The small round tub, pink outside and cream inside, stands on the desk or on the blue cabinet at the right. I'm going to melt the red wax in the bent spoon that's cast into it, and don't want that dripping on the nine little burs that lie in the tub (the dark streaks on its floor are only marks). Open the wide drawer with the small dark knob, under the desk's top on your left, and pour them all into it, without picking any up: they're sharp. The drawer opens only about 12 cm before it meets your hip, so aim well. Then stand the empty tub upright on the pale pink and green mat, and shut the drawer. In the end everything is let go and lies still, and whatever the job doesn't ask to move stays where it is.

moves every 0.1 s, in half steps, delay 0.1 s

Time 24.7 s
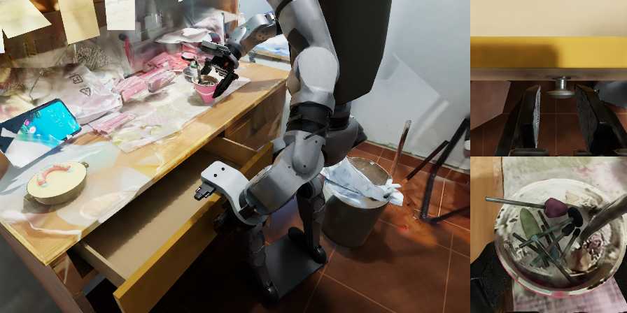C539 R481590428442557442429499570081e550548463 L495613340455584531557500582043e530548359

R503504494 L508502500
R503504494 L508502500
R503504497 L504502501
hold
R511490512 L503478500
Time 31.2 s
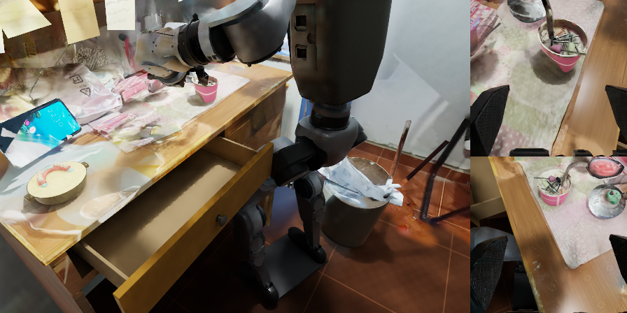C539 R517554451432558454445501583082e587537481 L477571411519559579597499477080e506529352

L504492517506506500500
L499494513
L499494513
L499494513
L498494511
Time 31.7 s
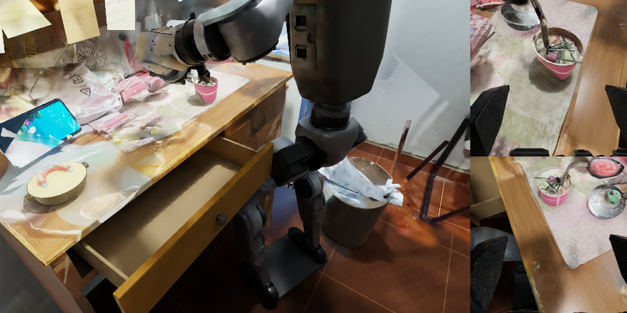C539 R517554451432558454445501583082e587537481 L477571412520558579597499476080e504529353

L499496510
L500498506
hold
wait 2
L505508507500498500500
L509518514500494500500
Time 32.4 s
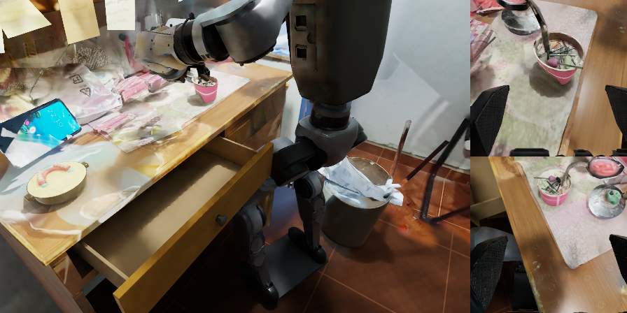C539 R517554451432558454445501583082e587537481 L477571414521557580597499475080e504530353

L511524518499494501500
L509522511
L509522511499496501500
L509524514500494500500
L512528516500494500500
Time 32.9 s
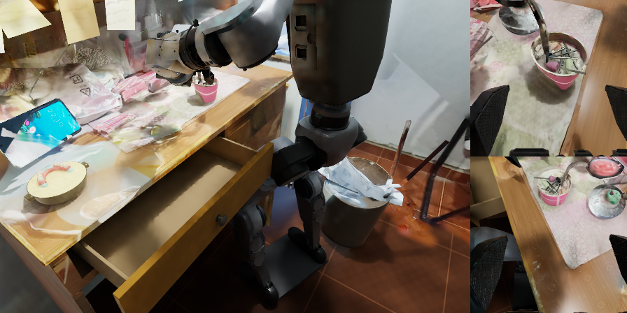C539 R517554451432558454445501583082e587537481 L479575417517556581598500479080e504532354

L514530518497494500500
L513528515497494500500
L511526518
L511524521
L511526524
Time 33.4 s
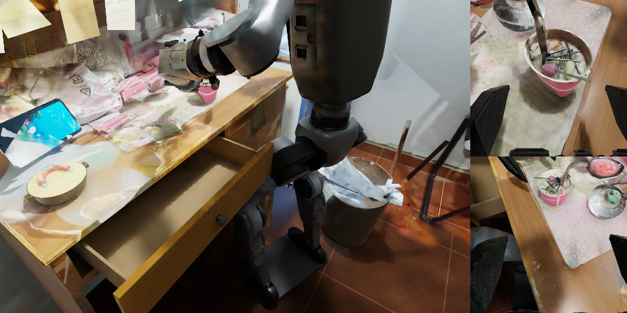C539 R517554451432558454445501583082e587537481 L481580422514557581599500483080e505536355

L511526521500498500500
L510526522
L510526522
L508526524
L506520514
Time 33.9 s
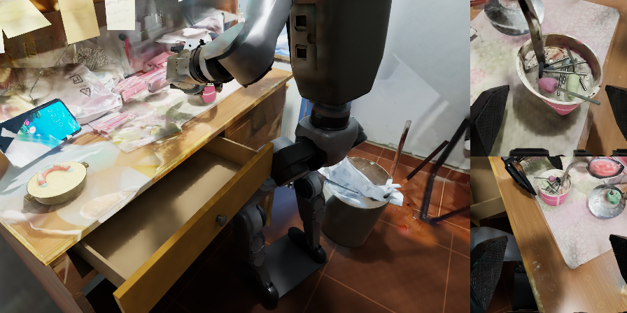C539 R517554451432558454445501583082e587537481 L482585428513556582599500484080e503540358

L506520514
L505520518
L507518519
L508518515
L508518515
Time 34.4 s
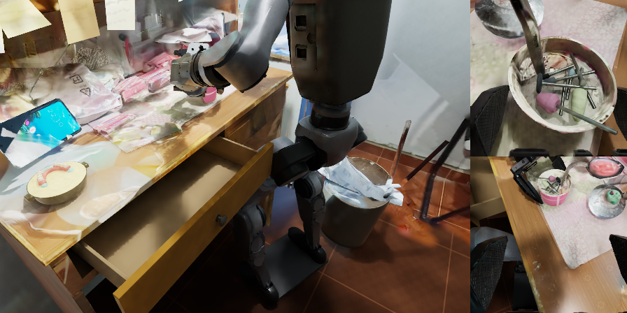C539 R517554451432558454445501583082e587537481 L483588432513556582599500484080e502543360

L505512510
L503508506
L504506504
L503504506499502501460
L503504503499502501460
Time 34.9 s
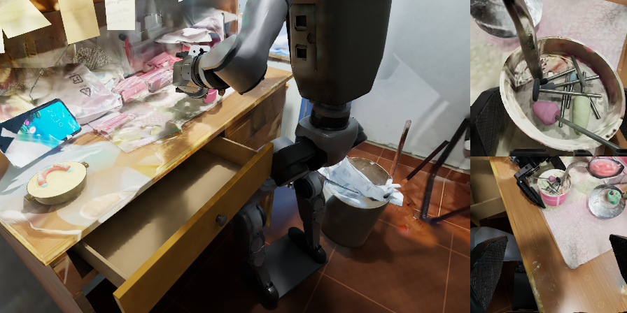C539 R517554451432558454445501583082e587537481 L483589433513557581599499484067e502545361

L501502501499502501460
L503502500500502500460
L503502500500502500460
L501484501
L501468501
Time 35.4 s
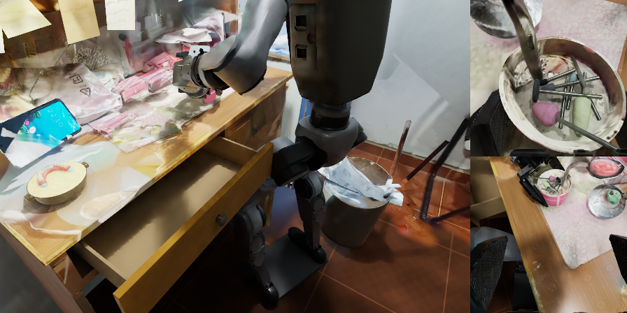C539 R517554451432558454445501583082e587537481 L483589433514557581599499483068e501544361

L501450501
L500438508
L499454510
L499474510
L497488506
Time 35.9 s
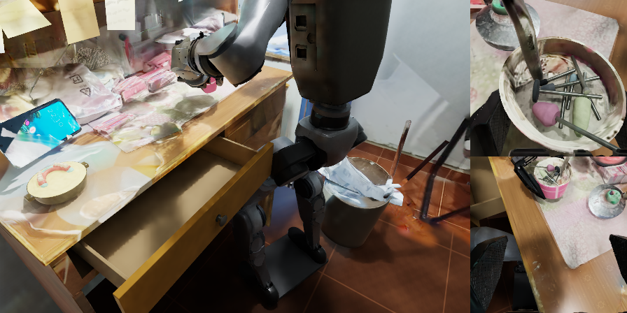C539 R517554451432558454445501583082e587537481 L484582433514558580599498483068e501540359

L497490506
L497490506
L497490506
L499490504
L500492506
L500496503
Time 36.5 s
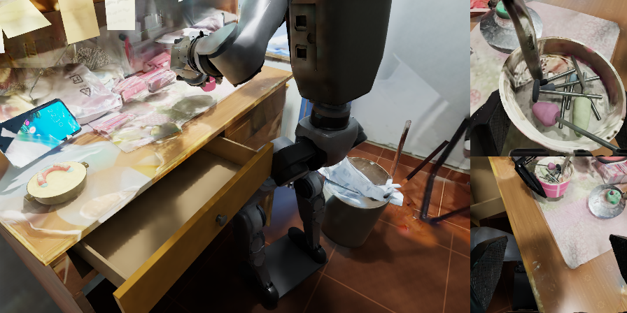C539 R517554451432558454445501583082e587537481 L484581433514557581599499483068e501540359

hold
hold
hold
hold
L501502487499494501490
L500502476497490503490
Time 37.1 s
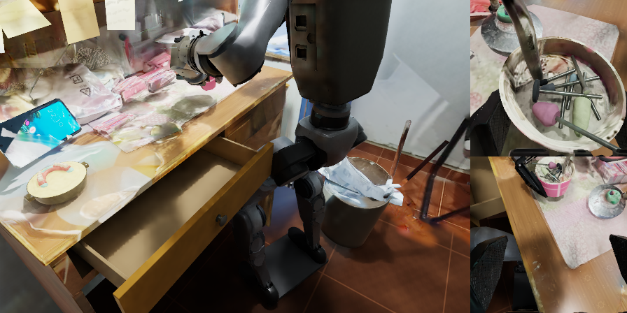C539 R517554451432558454445501583082e587537481 L483581433513557581599499484068e501539358

L501498469497488503490
L499496472497488506490
L499494483499492504490
L499496480499492504490
L500498473497490503490
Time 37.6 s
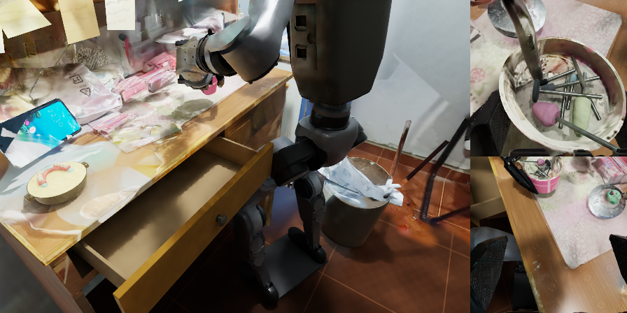C539 R517554451432558454445501583082e587537481 L484581427506559580600501492068e506536355

L501500466497486503490
L500498470499488504490
L500498470499488504490
L500498467497488506490
L500500467496488504490
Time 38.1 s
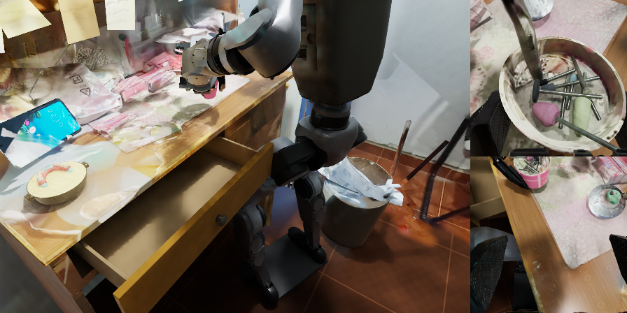C539 R517554451432558454445501583082e587537481 L484581420497561579600503502068e512533352

L501500469497488503490
L501500469497488503490
L503500464497488503490
L503500464496488504490
L503500464496488504490
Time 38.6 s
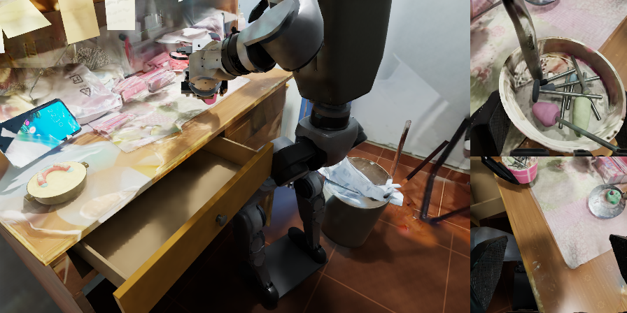C539 R517554451432558454445501583082e587537481 L484581413488562577599505511068e519530350

L503502464494486503490
L503502467496488502490
L504502466496488502490
L503502464497488503490
L502504459494486503490
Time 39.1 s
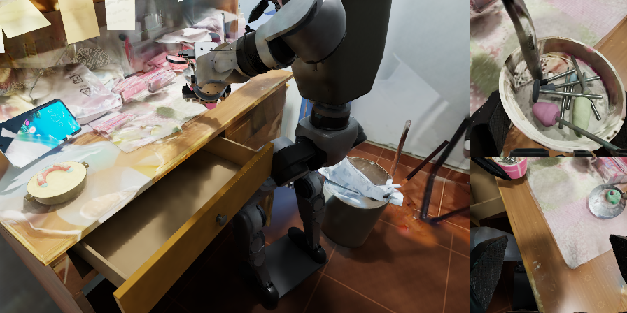C539 R517554451432558454445501583082e587537481 L484581406479563575598507521068e525528349

L502504459494486503490
L505504459493486502490
L504504457493486502490
L504504460494486500490
L504504460494486500490
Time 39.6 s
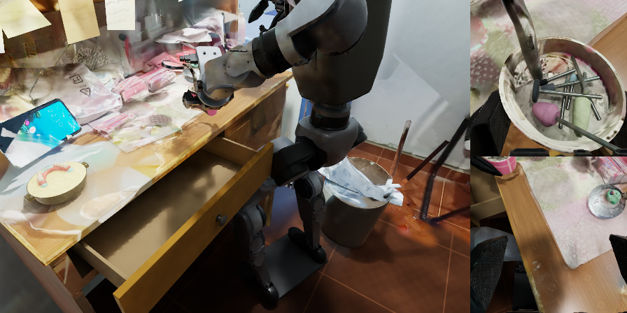C539 R517554451432558454445501583082e587537481 L484581399471564571595510530068e531525349

L505504459494486500490
L505504456493486502490
L505504456493486502490
L505504456493486502490
L505504456493486502490
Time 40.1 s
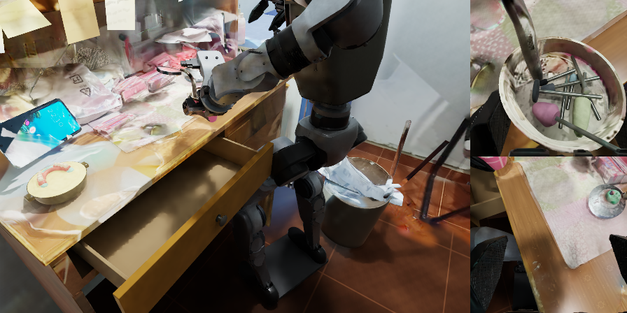C539 R517554451432558454445501583082e587537481 L484581392463565566591513538068e536524350

L506504457494486500490
L508504456493486499490
L508504456493486499490
L506504454493484499490
L506504454494484500490
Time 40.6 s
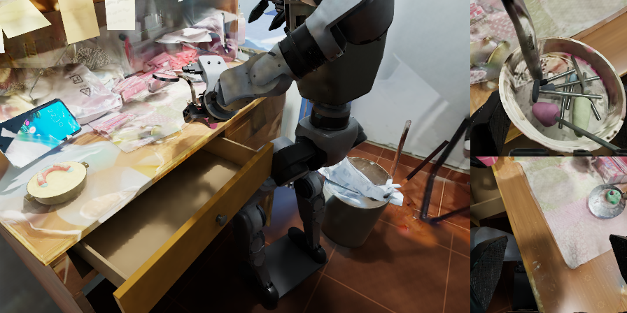C539 R517554451432558454445501583082e587537481 L484582385456566561587515546068e539523351

L508504453494484500490
L508504453493484502490
L508504453493484499490
L508508453493484499490
L508512453493484499490
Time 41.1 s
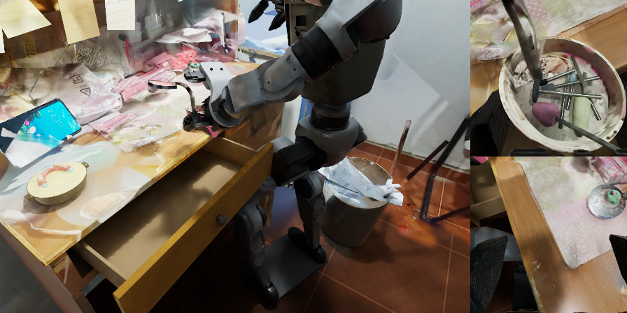C539 R517554451432558454445501583082e587537481 L484582378449566556582518554068e543523352

L508514453493484499490
L508514456493486502490
L508514456493486502490
L509516454492484500490
L508516453493484499490
